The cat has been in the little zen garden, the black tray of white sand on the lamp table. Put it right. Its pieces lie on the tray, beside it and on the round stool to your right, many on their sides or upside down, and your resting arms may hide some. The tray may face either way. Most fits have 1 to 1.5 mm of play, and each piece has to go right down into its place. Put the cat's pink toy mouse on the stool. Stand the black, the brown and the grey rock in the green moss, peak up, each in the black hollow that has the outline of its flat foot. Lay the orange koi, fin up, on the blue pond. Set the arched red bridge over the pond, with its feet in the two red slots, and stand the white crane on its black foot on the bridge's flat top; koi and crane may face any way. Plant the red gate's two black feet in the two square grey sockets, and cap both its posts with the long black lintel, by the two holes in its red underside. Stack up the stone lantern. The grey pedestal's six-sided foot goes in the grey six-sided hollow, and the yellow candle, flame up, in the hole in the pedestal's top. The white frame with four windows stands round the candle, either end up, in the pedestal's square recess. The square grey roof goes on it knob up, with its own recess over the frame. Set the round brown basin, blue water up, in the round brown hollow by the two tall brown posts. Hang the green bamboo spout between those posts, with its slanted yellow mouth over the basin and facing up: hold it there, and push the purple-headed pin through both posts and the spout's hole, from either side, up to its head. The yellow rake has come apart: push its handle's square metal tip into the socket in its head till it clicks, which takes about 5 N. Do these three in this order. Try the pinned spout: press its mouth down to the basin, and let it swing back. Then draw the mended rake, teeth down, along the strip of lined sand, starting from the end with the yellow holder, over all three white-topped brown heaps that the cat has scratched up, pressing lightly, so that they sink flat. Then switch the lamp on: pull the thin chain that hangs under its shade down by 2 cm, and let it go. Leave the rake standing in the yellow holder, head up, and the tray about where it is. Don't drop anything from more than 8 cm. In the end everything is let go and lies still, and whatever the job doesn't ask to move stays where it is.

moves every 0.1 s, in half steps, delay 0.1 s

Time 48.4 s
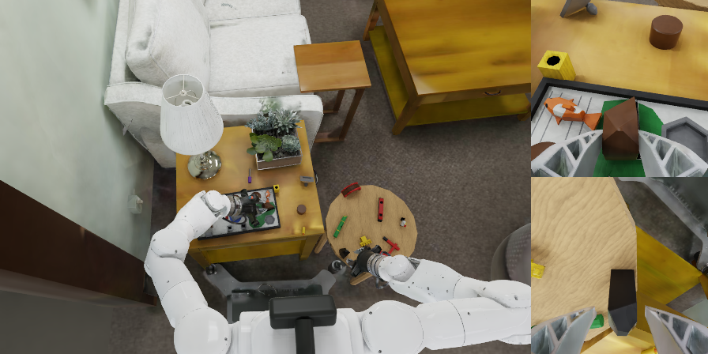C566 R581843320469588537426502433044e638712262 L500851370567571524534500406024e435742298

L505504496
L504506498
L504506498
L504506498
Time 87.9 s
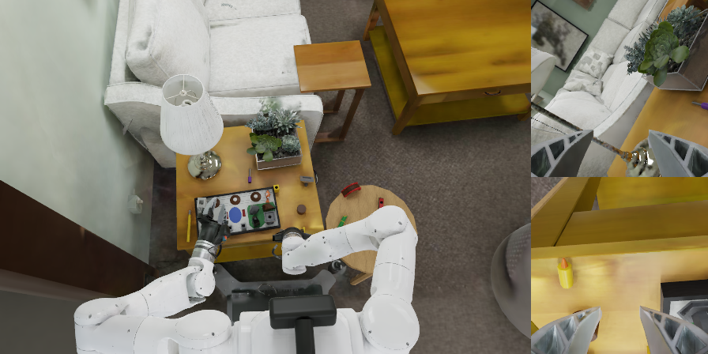C566 R528845345504586551400504502034e588737314 L459802358517517597553581476042e401733252

R555516473498514496500
R543512479497510498500
R523506489
R512504497
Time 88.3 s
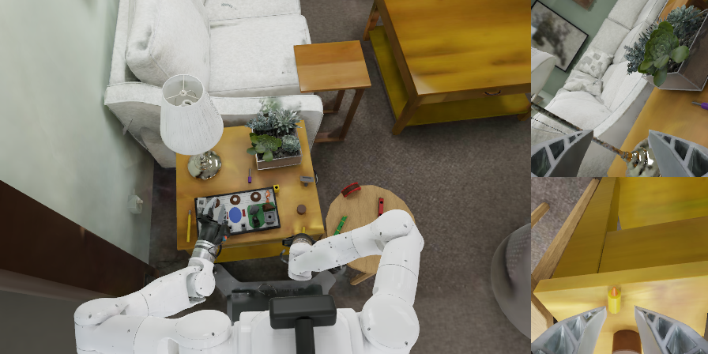C566 R537848340511586549401506511028e592738312 L459802358517517597553581476042e401733252

R504502498
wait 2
R505520511497500500500
R505538521494500501500
R508540523
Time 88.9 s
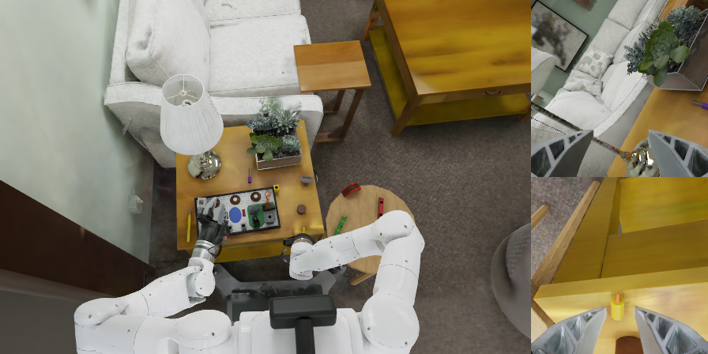C566 R538850341510587549401505511028e592739311 L459802358517517597553581476042e401733252

R503534520
R502526511
R501516506
R499508502
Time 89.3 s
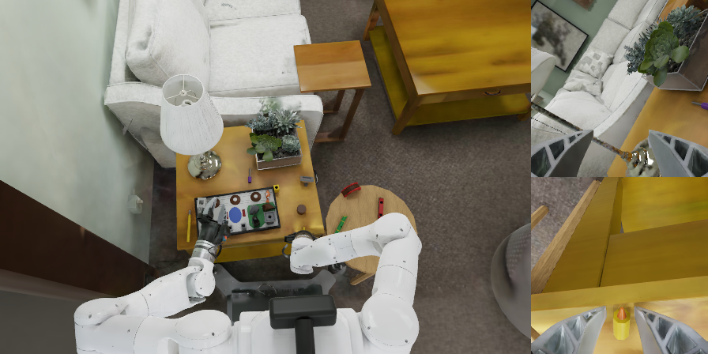C566 R539857345511587548401506511028e591741310 L459802358517517597553581476042e401733252

R498504499
R497500498500500500477
R496500499500500500477
R497500500500500500489
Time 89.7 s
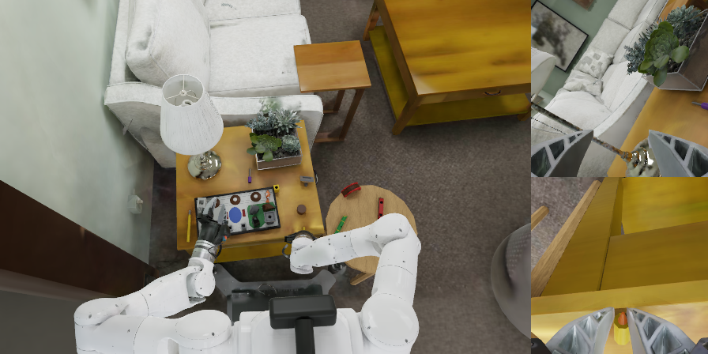C566 R539858345511587547401506512014e591742310 L459802358517517597553581476042e401733252

R498500499500500500494
R500500500500500500495
R500500500500500500495
R500492500
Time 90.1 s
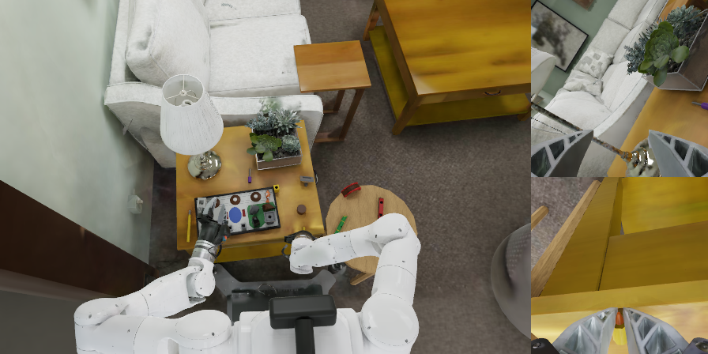C566 R539858345511587547401506512012e591742310 L459802358517517597553581476042e401733252

R500484500
R500480503
R500480503
R500464503
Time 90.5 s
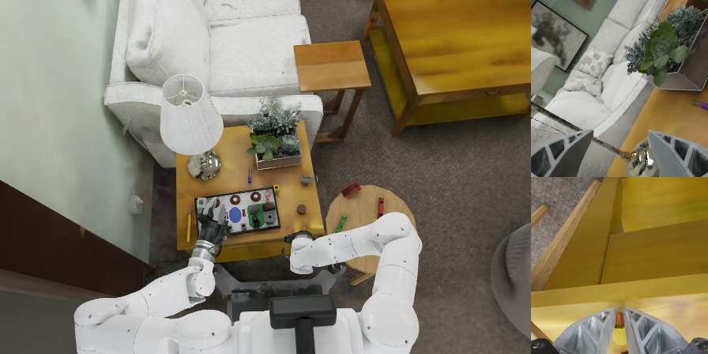C566 R539855345511587547401506511012e592740311 L459802358517517597553581476042e401733252

R500448503
R500440507
R500440507
R501462506
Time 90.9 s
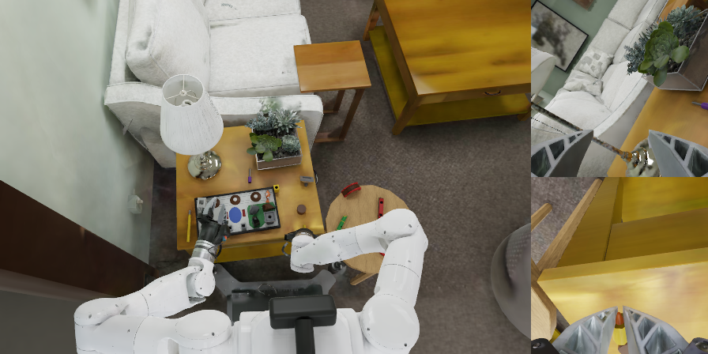C566 R539846344511587547401506511012e594736312 L459802358517517597553581476042e401733252

R501486506
R503498502
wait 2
R496498502493510510490
R489498505489518519490
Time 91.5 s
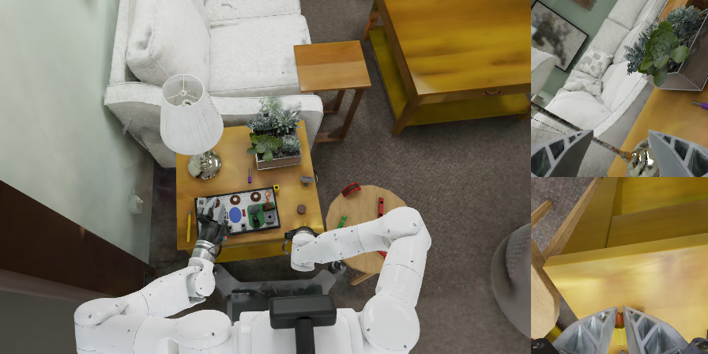C566 R538843345510588547401505512012e596734312 L459802358517517597553581476042e401733252

R486496509484528528490
R485498507481534533490
R483496513478538536490
R483498510478538536490
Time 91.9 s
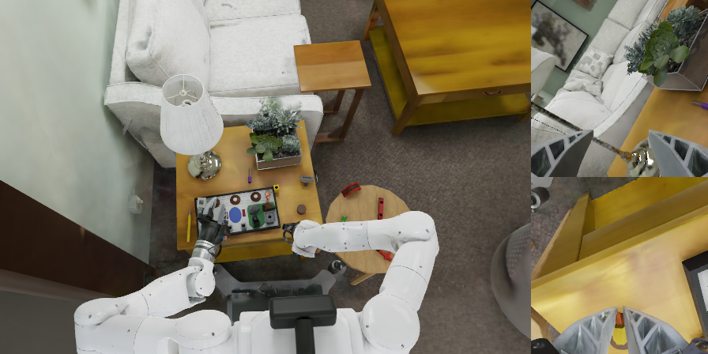C566 R533842346498594535406486532012e602734309 L459802358517517597553581476042e401733252

R481496513478538536490
R475496511478536536490
R471496516478536536490
R469496512477536535490
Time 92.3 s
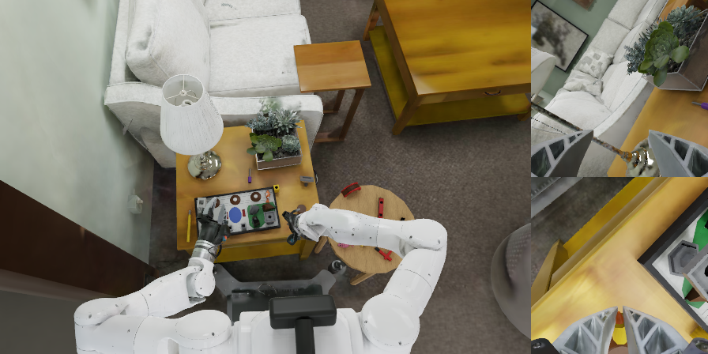C566 R528840349482595524421471555011e607736304 L459802358517517597553581476042e401733252

R468496514477536535490
R465496514478536536490
R467498511478536536490
R468500509478536536490
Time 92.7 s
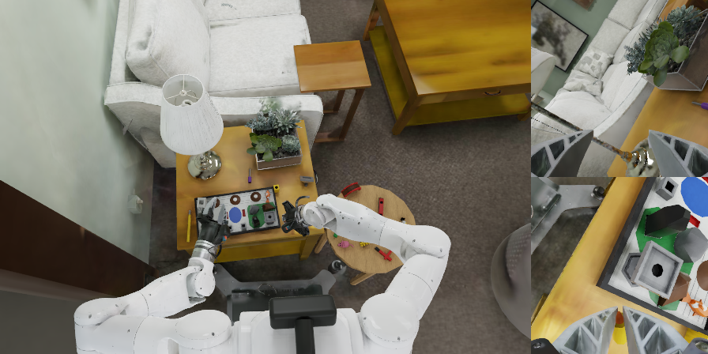C566 R518837352459590516451464579011e609740300 L459802358517517597553581476042e401733252

R471500509478536536490
R472500507476536537490
R476502505476536537490
R478502506477536535490
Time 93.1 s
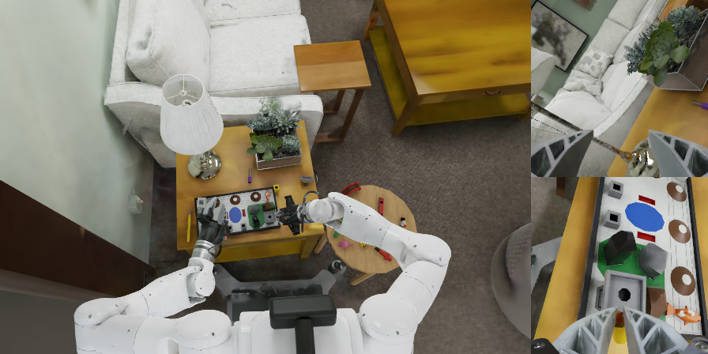C566 R512836355442580515478467592011e610745296 L459802358517517597553581476042e401733252

R480504503476536537490
R480502503477536538490
R483504500477536538490
R482504497476536537490
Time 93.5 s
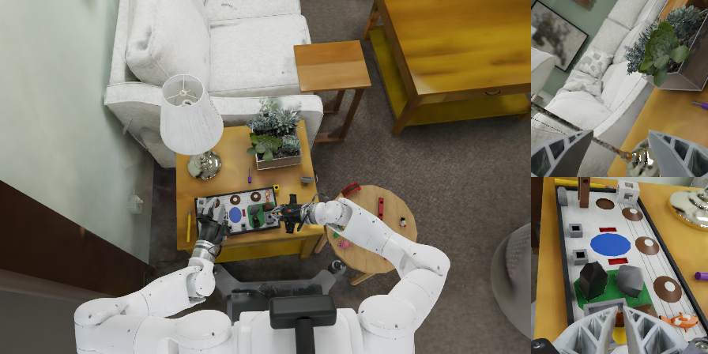C566 R507834358425562522514482597011e611751289 L459802358517517597553581476042e401733252

R487508498479530529490
R485506497485522524490e491532468
R491512496492512514490e488526479
R495524494496504505490
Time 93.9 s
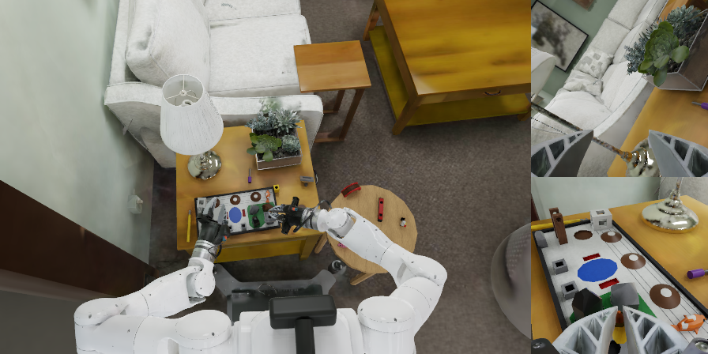C566 R504833359419551530534498594011e610757284 L459802358517517597553581476042e401733252

R496524495
R497518498
R495516496
R497514498
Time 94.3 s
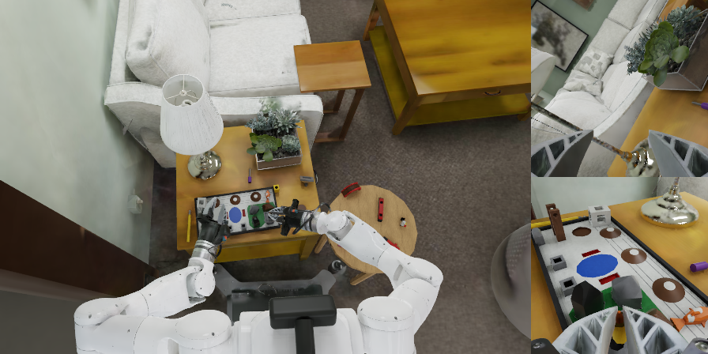C566 R504838358419550531536500593011e608759283 L459802358517517597553581476042e401733252

R495508496
R498504496
R498502496
hold
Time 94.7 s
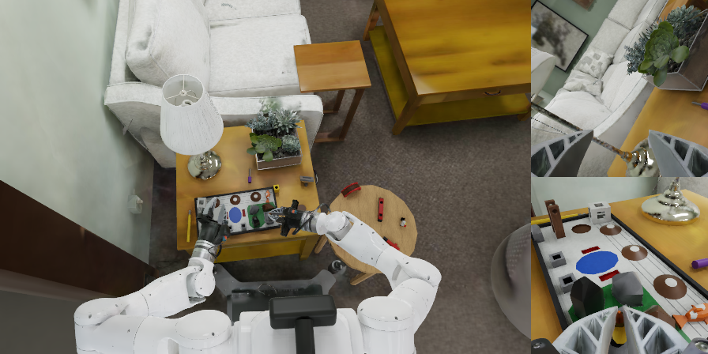C566 R504839358419550531535500593011e607760283 L459802358517517597553581476042e401733252

hold
R498504496
R498506496
R498506496
R498504499
R498504499
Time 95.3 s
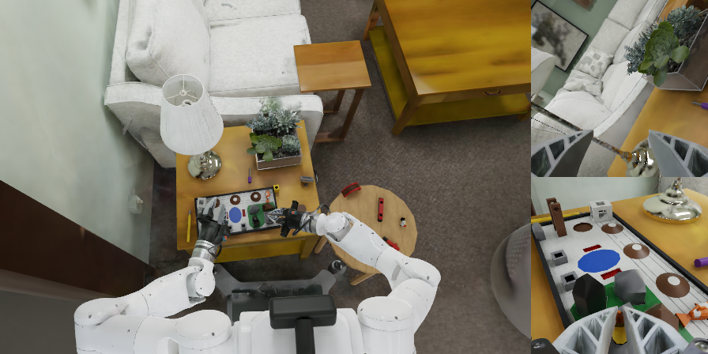C566 R504840357419550531535500594011e607760283 L459802358517517597553581476042e401733252

R498504499
R498504499
R500506500
R500504500
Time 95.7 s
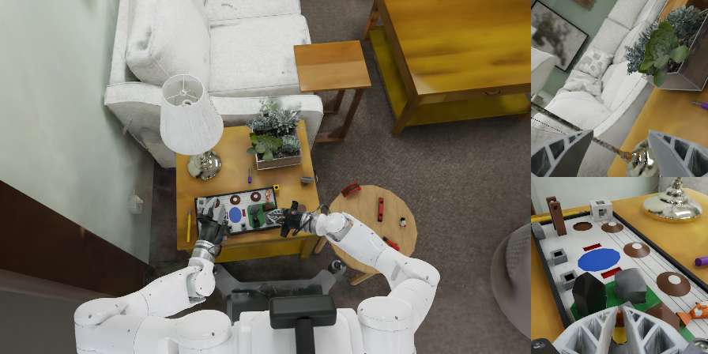C566 R504841357419550531535500594011e607760283 L459802358517517597553581476042e401733252

hold
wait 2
R498504499 L511514508490492493500
R498508499 L525528516479484487500
R498506499497500500514 L556536529468478479500
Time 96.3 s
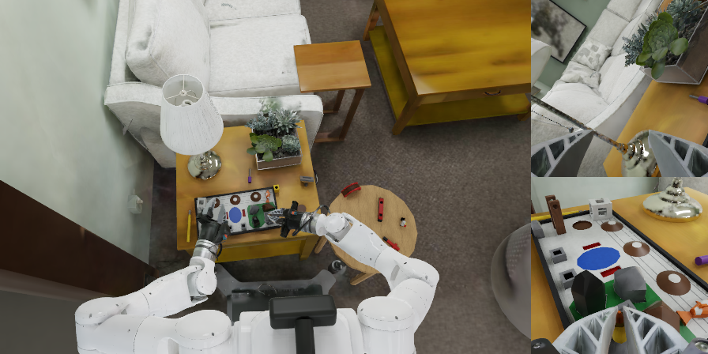C566 R504841357419550531535500594011e606760283 L459805359512523597556578474042e402734254

R498502499497500500507 L570544536463474473500
R508496499 L585546543464472471500
R517488497 L583550546463472473500
R533482492 L583552549463470473500
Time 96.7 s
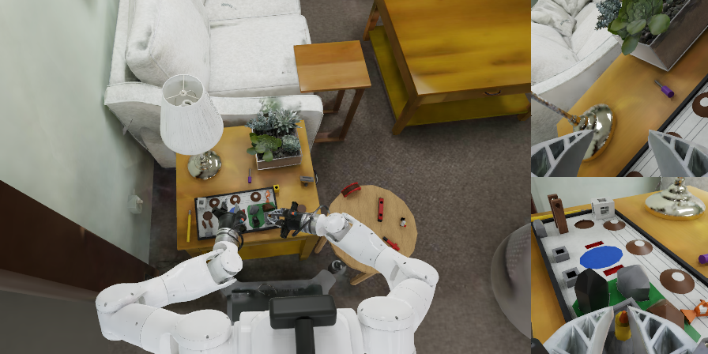C566 R504841357418550530535501594018e607760283 L470817364499549587574559468042e410746264

R543478489 L578550552463468473500
R532488494 L581552549461470472494
R517498500 L575554550462468474494e610556563
R506498502 L571552549462468474495e614540564
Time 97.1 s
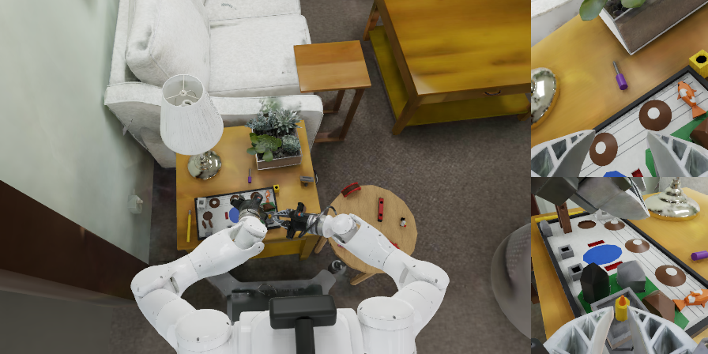C566 R509838355419550530535501594018e611758281 L484828371494571570589537471039e425758276

R503498502 L571552545460468473500
R503498502 L555542540459466475500
R502498504 L548534533459466475500
R502498504 L534524528468472479500e574464562
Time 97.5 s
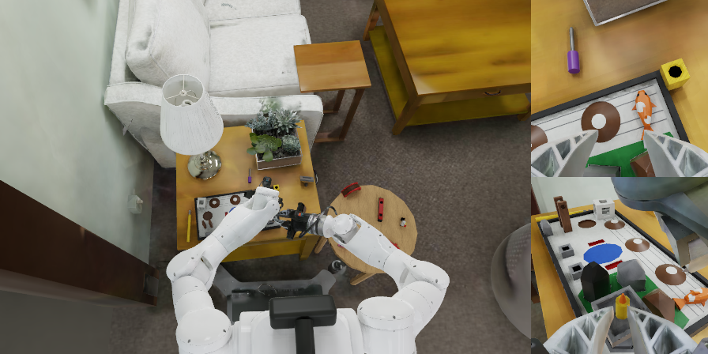C566 R509839355419550530535501594018e611758281 L498841379496591541599510488035e449763290

R502498504 L525516523475478484500e559456555
R502498504 L507504518486488495500
R502498504 L503496510
hold
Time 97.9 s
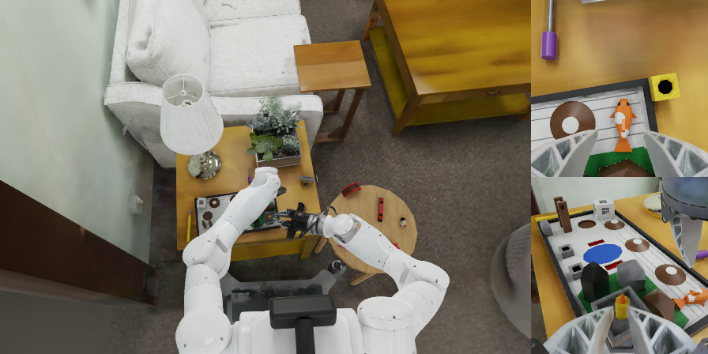C566 R509838355419550530535501594018e611758281 L502844382500597526600500500035e459757298

hold
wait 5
L501522506
L502544511
L498548509
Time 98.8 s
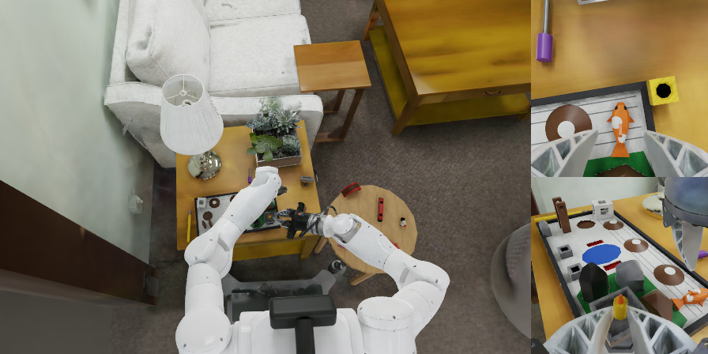C566 R510838355419550530535501594018e611758281 L503847383501597526600499500035e461757299

L497540510
L497526508
L498516503
L498506503
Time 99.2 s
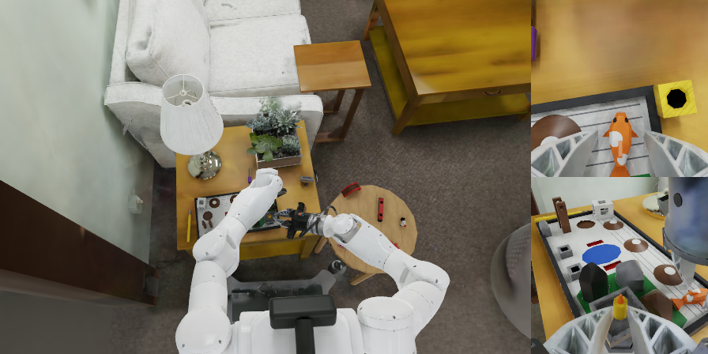C566 R510838355419550530535501594018e611758281 L502854385500597526600500500035e466755301

Le498490506
L500500503502502501474
L492500504502502504474
L494500501502500501486
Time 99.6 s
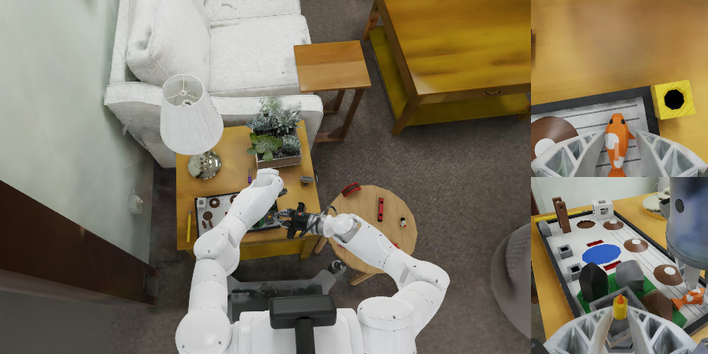C566 R510838355419550530535501594018e611758281 L503854385500597526600500500019e467754301

L496500502500500500494
L496502499500500500494
L496502499500500500494
L498488499
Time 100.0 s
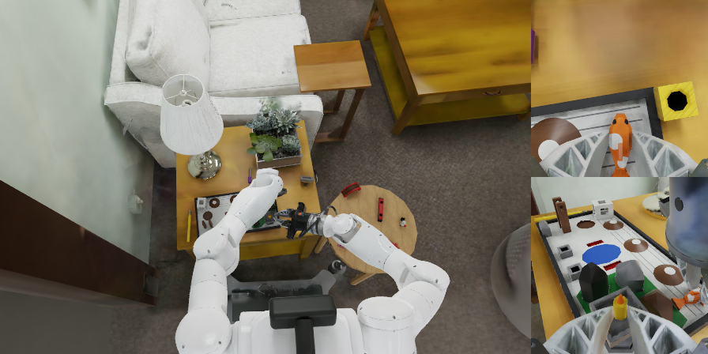C566 R510838355419550530535501594018e611758281 L503854385500597526600500500015e466754302

L496476499
L497462500
L497454500
L499452502
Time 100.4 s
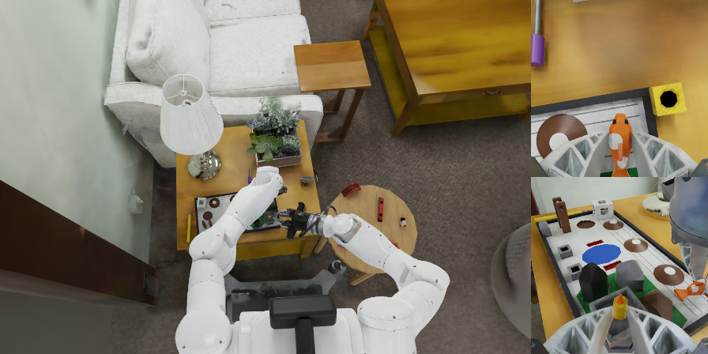C566 R510838355419550530535501594018e611758281 L503848385500597526600500500015e463754301

L499452502
L498470503e482484507
L496488505e490486507
L492498504
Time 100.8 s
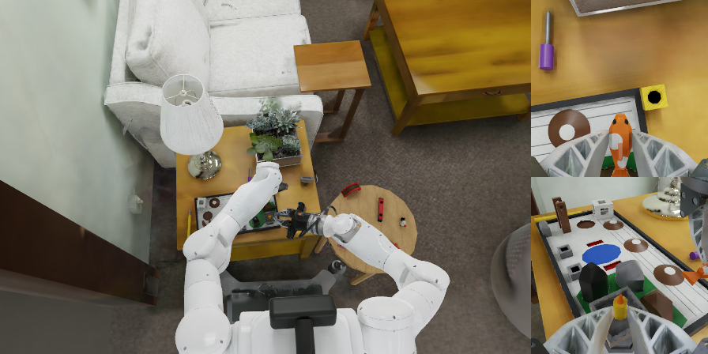C566 R510838355419550530535501594018e611758281 L504841384501597525600499500015e460753302

L496500502
L496500502
L496500502
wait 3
R527510507498508496518 L477504488500498500490
R555518516496516492517 L461508476500496500490
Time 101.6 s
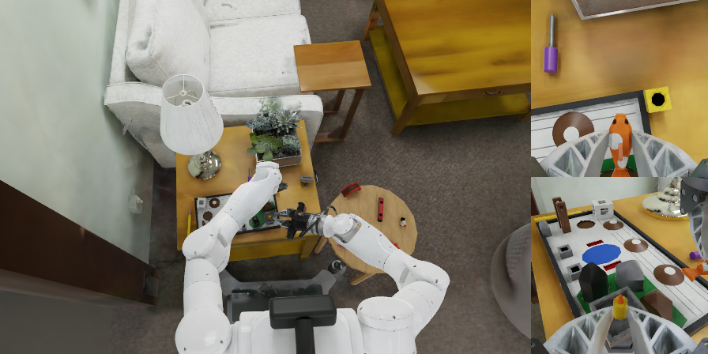C566 R510839356419550531536501593022e612757280 L502841385500597526600500499015e458753301

R591530522492526484528 L432518458499492502490
R611538527490532480519 L420520446500490500490
R608536525488532479510 L407522441498488499490e407508451
R596534521488532479500 L405522437498486499490e412502448
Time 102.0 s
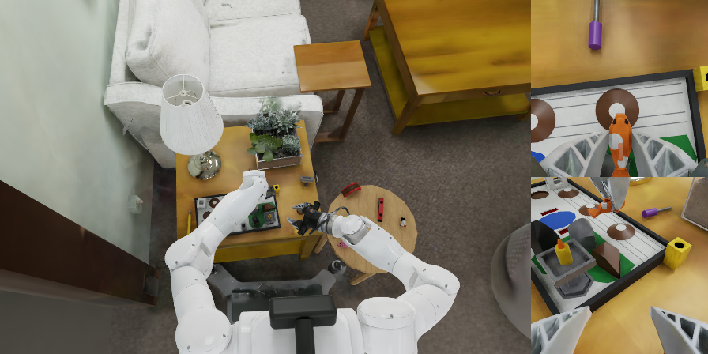C566 R529845361433561542554501584052e616754277 L489843377499596526600500506015e445755295

R567522514492526484500 L413520446500488500490
R547516510494520488500 L426520448498490499490
R520508503496510495500 L447514461498492499490
R506500499 L458510469
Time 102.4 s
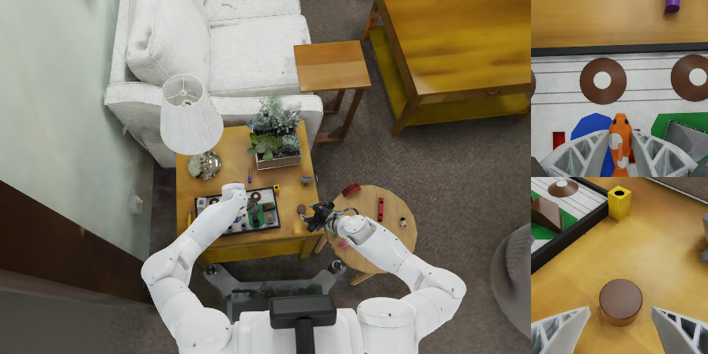C566 R542849365448570549567499574053e619753275 L472846368497596526599499514015e431755286

R498500496 L481514481
L493520492
L502522497
L504522495
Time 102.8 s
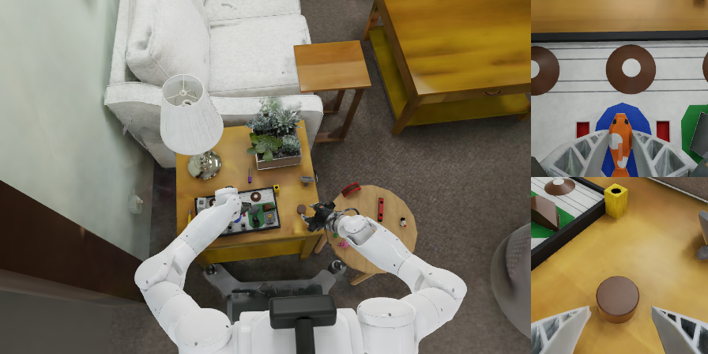C566 R542849365448570549568499573053e619753275 L468849365497596526599499515015e428755283

L505518496
L505516496
L505510496
L505506496
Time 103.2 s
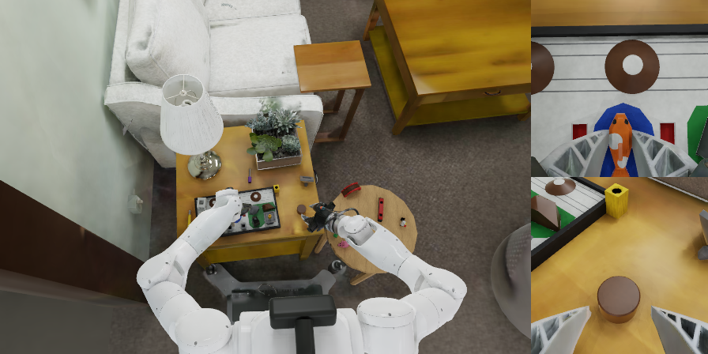C566 R542849364448570549568499573053e619753275 L468852365497596526599499515015e429756283

L504502498
L504502498
L504502498
L504502498
L504502498
L504502498
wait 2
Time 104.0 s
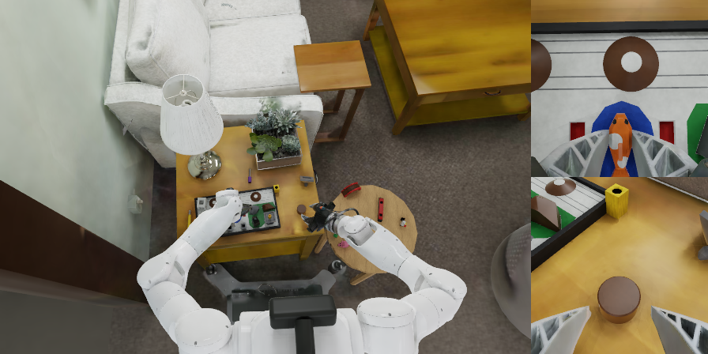C566 R542849364448570549568499573053e619753275 L468852365497597526599499515015e429756283

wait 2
L501504498
L504508498
R487514511499502502500 L504510498
R475530521497504500500 L501508498
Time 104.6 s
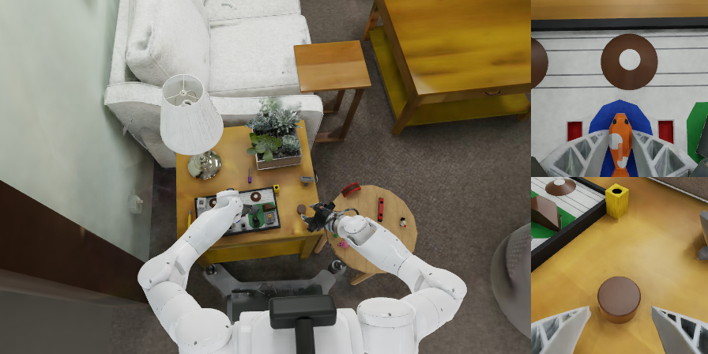C566 R542850365448570549568499573053e618753275 L469853365497597526599499515015e430757283

R471532523 L498504499500500500514
R472528522 L500502500500500500507
R482518514 L500490497
R487512511 L501480496
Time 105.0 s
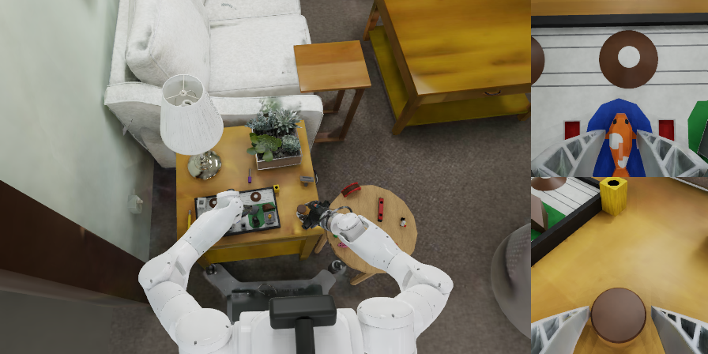C566 R538855369449571549569500572053e613758278 L469854364497597526599499515023e430757283

R494506505 L498464493
L496454492
R500500500500500500474 L497468498
R501500498500500500474 L498486503
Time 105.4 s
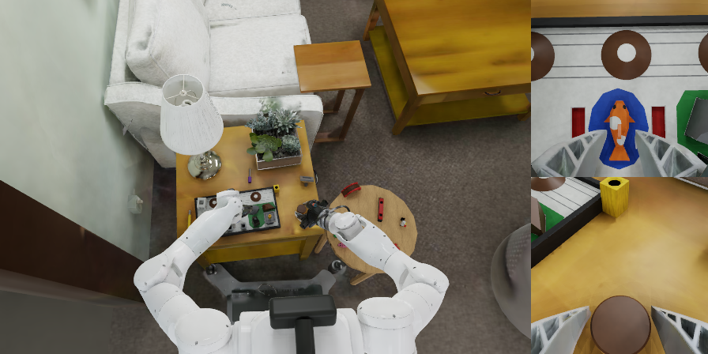C566 R536856370449571549569501572053e611759279 L469849362497597525599499515022e428756282

R501500498500500500485 L494496501
R503502500500500500490 L494496501
R504502501501500498490 L494498501
R504502501501500498490 L497498500
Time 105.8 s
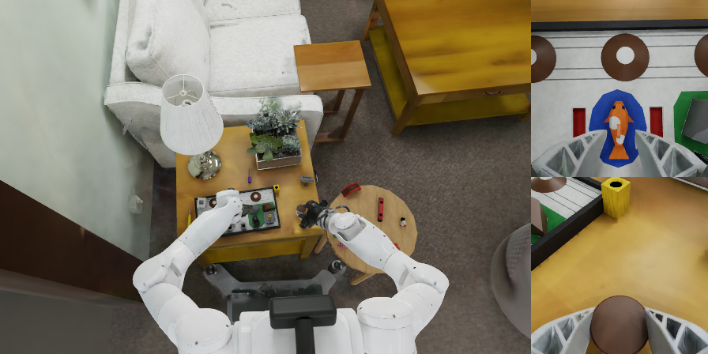C566 R536856370449570549569500572038e611759279 L469847362497597526599499515022e427755282

R503494500 L497498500
R501486498 L496498502
R506482499 L496498502
R506482502 L497498500
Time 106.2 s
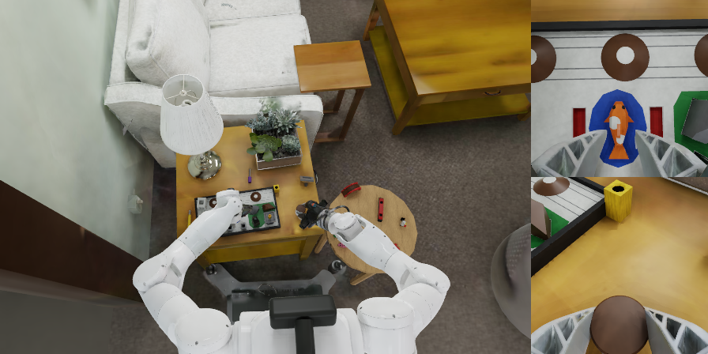C566 R535854369448570549569500572038e612758279 L469847362497597526599499515022e427755282

R508472503 L497498500
R506464502 L497498500
R506462505 L497498500
R508478503 L497498500
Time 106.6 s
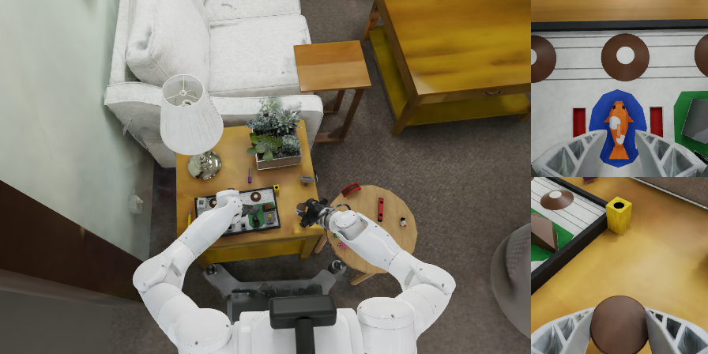C566 R535849369448570549569500572038e614756278 L470847362497597526599499515022e427755282

R508482503 L496498502
R508482503
R505480504
R506484505
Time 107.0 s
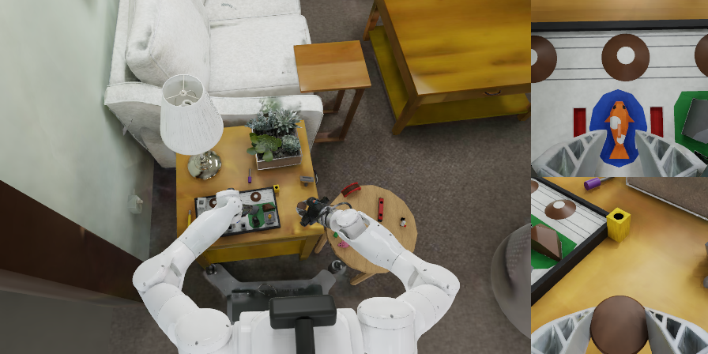C566 R536845369448570549569500572038e616755278 L469847362497597526599499515022e427755282

R506488502
R508488503
R505488504
R505488504
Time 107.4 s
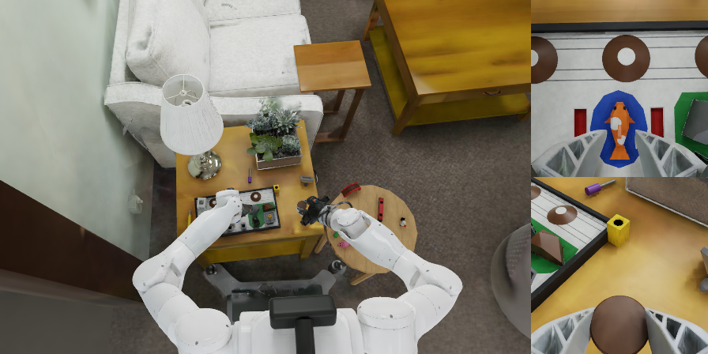C566 R536843369448570549569500572038e617754278 L469847363497597526599499515022e427755282

R505490504
R508494503
R508498503
R505498504
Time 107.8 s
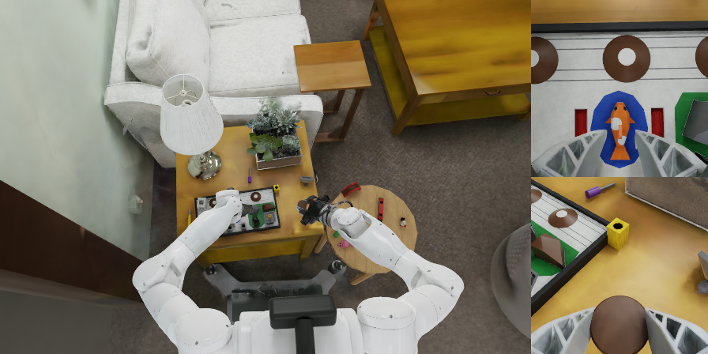C566 R536841369448570549569500572038e618753278 L469847363497597526599499515022e426755281

R503498502
R503498502
R503500502
R505500504
R505500504
R503500502
R503498502
R503498502
R503498502
hold
R496488502492502511490 L510488500510506493500
R490476500485504524490 L517474500519512484500
R485462504478506536490 L526460495528518476506
R479456502472508544490 L534452495534524470506
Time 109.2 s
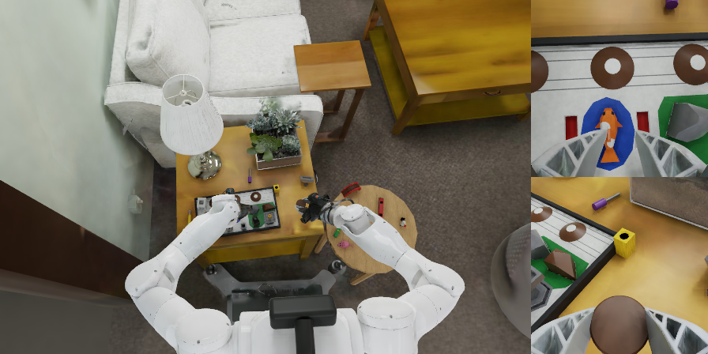C566 R533838369440567544569515571038e618753278 L472843364507593536599490508023e421753277

R476446505473508547490 L540444490535526469510
R468438504473508547490 L544438488535524469507
R463436503470508548490 L545434489535524469510
R460434500472508549490 L545436489535526469507
